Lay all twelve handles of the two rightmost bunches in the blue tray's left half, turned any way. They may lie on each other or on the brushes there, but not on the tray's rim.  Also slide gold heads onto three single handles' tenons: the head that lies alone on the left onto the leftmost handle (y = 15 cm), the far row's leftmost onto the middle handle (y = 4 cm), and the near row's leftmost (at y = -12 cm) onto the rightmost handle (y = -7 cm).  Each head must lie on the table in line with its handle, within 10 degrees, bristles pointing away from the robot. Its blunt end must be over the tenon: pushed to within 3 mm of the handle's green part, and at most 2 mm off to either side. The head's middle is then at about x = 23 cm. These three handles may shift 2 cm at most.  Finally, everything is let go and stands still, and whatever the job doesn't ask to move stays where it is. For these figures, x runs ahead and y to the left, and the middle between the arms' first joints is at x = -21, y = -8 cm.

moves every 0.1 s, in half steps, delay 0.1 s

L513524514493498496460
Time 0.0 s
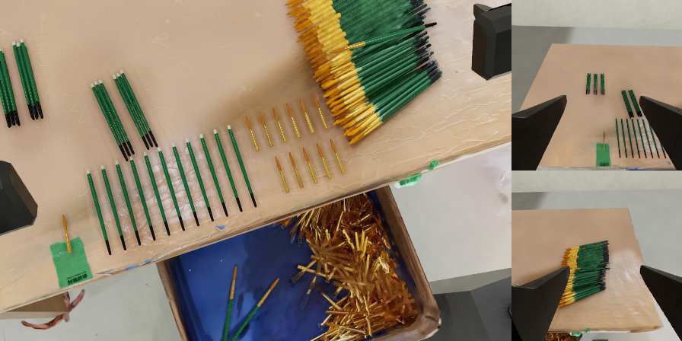C575 R570636330474565572595502532086 L425634282476559577595499531087

L525548529487498495460
L543580549477496491460
L551598560472494488480
L558606567470494487500
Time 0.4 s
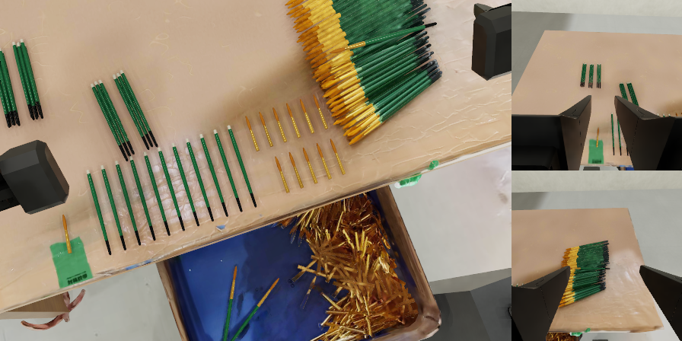C575 R570636330474565572595502532086 L431646289477569569594499533028

L557606566470492487500
L557604566469492489500
L558604564470494487500
L558606564469494486500
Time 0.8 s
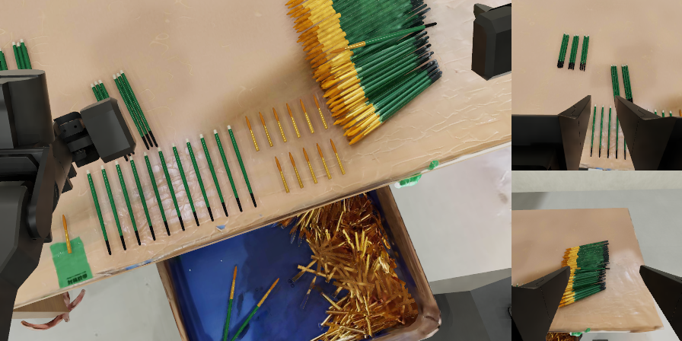C575 R570636330474565572595502532086 L443668302480584551592499538028

L558606567469494486500
L554598562472494488500
L552592558474494489500
L538566543482496492500
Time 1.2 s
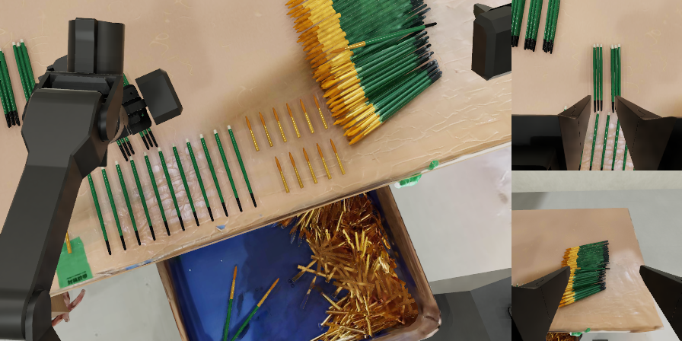C575 R570636330474565572595502532086 L454689314485594531590500543028

L526542527487498495500
L511518513495500497500
L503504502
hold
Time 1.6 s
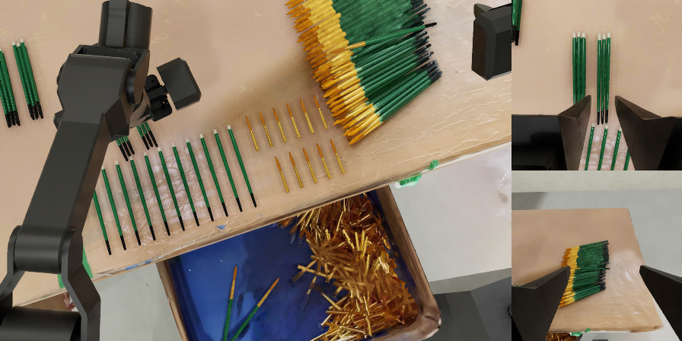C575 R570636330474565572595502532086 L458697318488596523590501544028

hold
hold
hold
L496512514
L490526524
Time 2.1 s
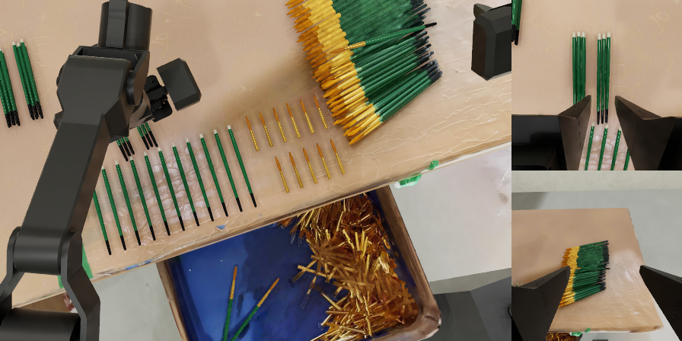C575 R570636330474565572595502532086 L458697318488596524590500544028

L491530523
L494528515
L498522508
L500518504
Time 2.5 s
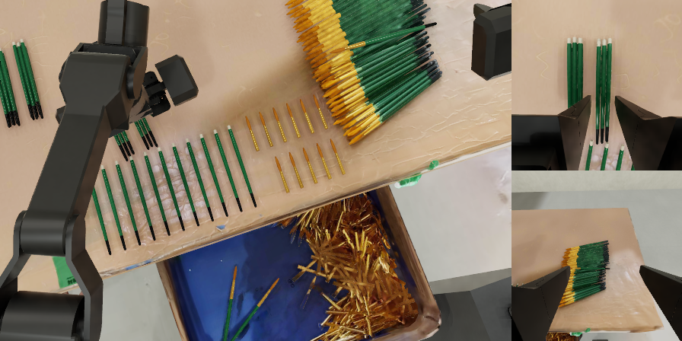C575 R570636330474565572595502532086 L456703322488596524590500544028

L500514500
L500510500
L500506500500500500495
L500502500500500500495
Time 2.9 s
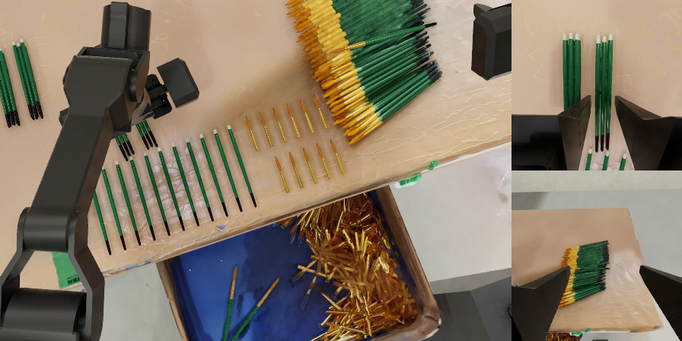C575 R570636330474565572595502532086 L456705322488596524590500544027

L500500500500500500491
L500498500500500500491
L500498500500500500491
L500500500500500500493
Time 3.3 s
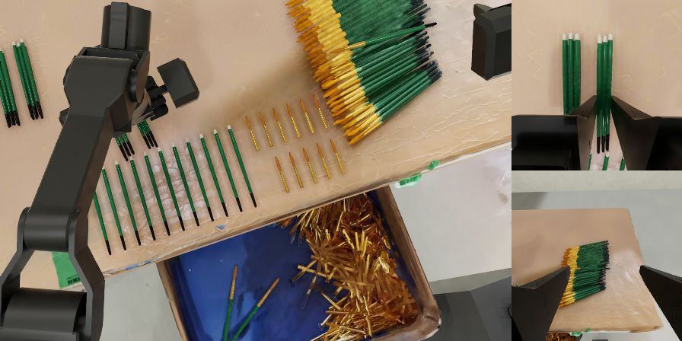C575 R570636330474565572595502532086 L456705322488596524590500544015

L500500500500500500495
L500500500500500500494
L500500500500500500495
L500500500500500500495
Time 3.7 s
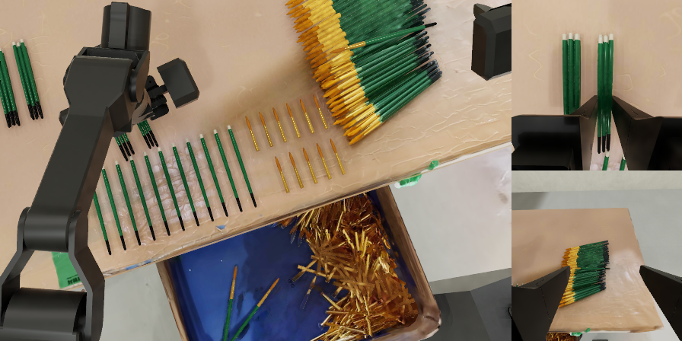C575 R570636330474565572595502532086 L456705322488596524590500544013

L500486500500500500506
L501472498
L507464488
L511462477
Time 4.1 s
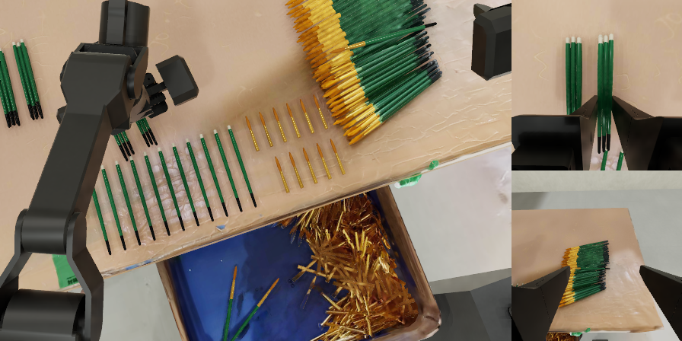C575 R570636330474565572595502532086 L457702322488596524590500544013

L507478483
L501494494
hold
hold
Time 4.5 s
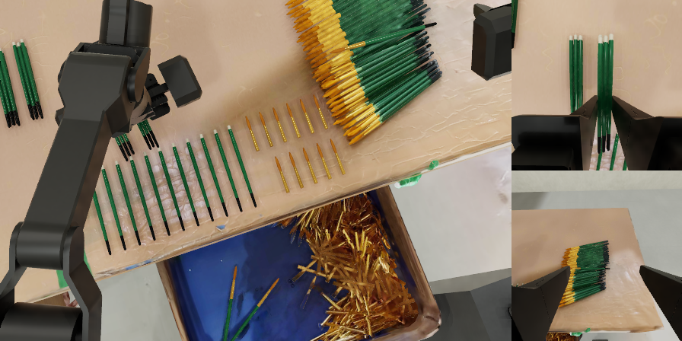C575 R570636330474565572595502532086 L458697319488596524590500544013

hold
hold
L512502479500506500500
L528500456500510500500
L548500422500518500500
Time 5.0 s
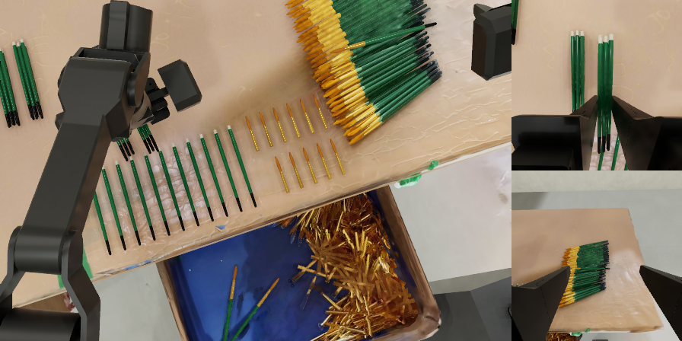C575 R570636330474565572595502532086 L459698317489596524590500543013

L559498400500524500500
L566498388500528500500
L567500386500528500500
L567500386500526500500
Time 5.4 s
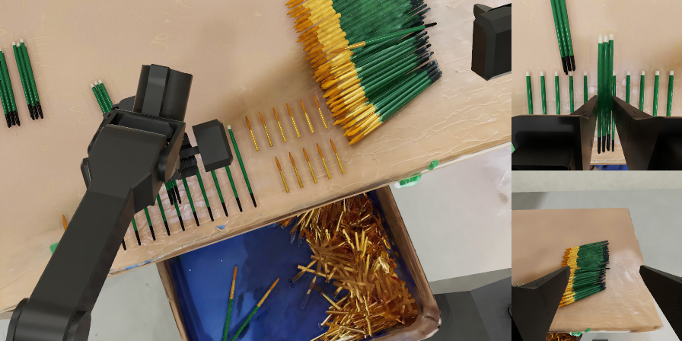C575 R570636330474565572595502532086 L473697294493596526597500525013

L566500388500526500500
L567498386500528500500
L567498386500528500500
L567504386500526500500
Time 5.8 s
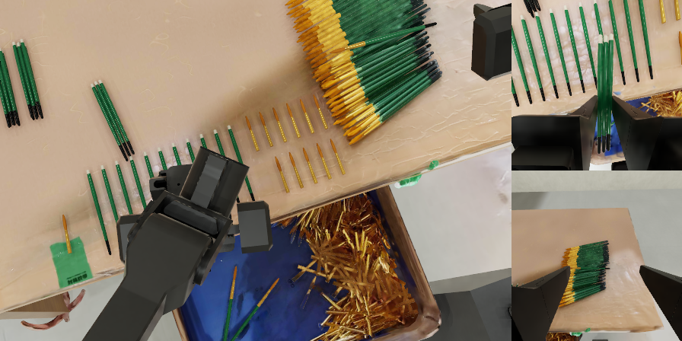C575 R570636330474565572595502532086 L484696274498596527600500508013

L566510388500526500500
L555548407500522500500
L547582428501518498500
L526612464500510500500
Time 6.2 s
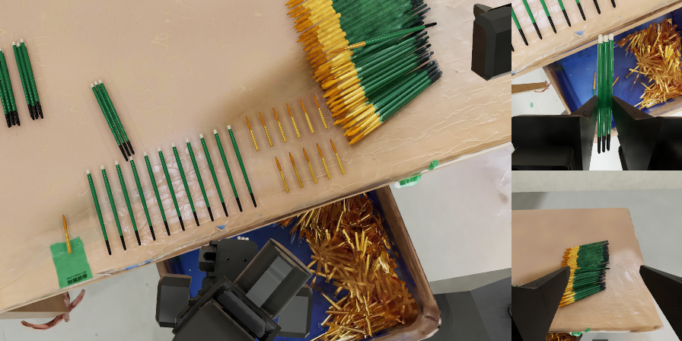C575 R570636330474565572595502532086 L496702254503596527600500490013

L511624490
L500630504
L500628507
L500604507
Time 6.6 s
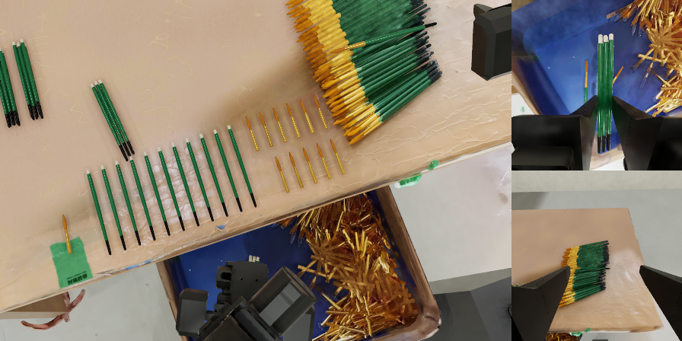C575 R570636330474565572595502532086 L499727251503596527599500488013

L501578505
L501548505
L499532502
L502514501500500500514
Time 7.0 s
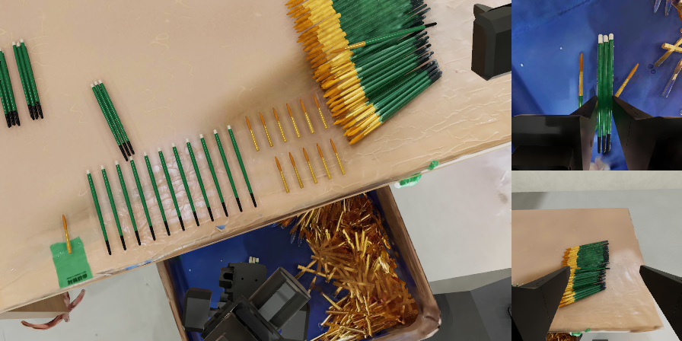C575 R570636330474565572595502532086 L499741252503596527599500488013

L501506498500500500514
L502500501501500498508
hold
hold
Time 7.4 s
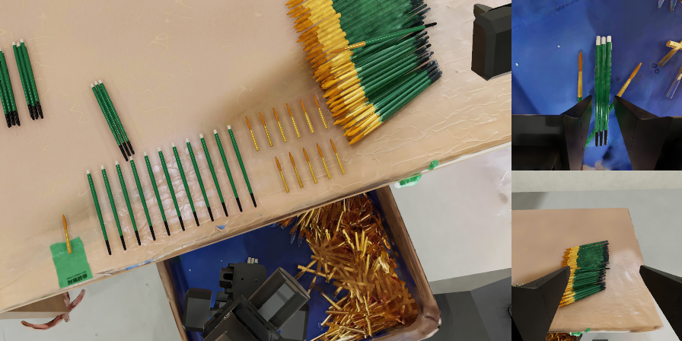C575 R570636330474565572595502532086 L499742252503596527599500488025

hold
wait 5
L498470499500498500500
L498442499500494500500
L497402498500490500500
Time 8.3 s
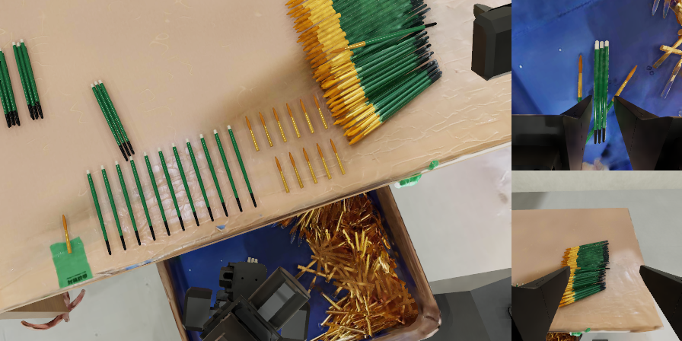C575 R570636330474565572595502532086 L499739252504596528599499489025

L496378495499488502500
L494364499500486500500
L492364502500484500500
L473376526500482500500
